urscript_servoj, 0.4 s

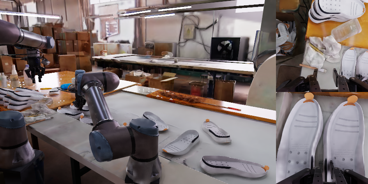R joints 122 -20 31 -106 -86 146, 687 310 7, 4 11 -99, 92 -38 0, 19. L joints 99 -84 93 -100 -89 120, 504 522 272, 1 0 -100, 94 -35 0, 39. Camera -723 -403 572, 95 16 -27, 17 -99 0
servoj([2.1366, -0.3570, 0.5344, -1.8513, -1.4967, 2.5450]) # right
rq_move(200) # right
servoj([1.7254, -1.4666, 1.6220, -1.7372, -1.5615, 2.1004]) # left
rq_move(140) # left

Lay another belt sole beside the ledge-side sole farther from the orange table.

servoj([2.1252, -0.4718, 0.5999, -1.8031, -1.4985, 2.5018]) # right
rq_move(138) # right
rq_move(139) # left
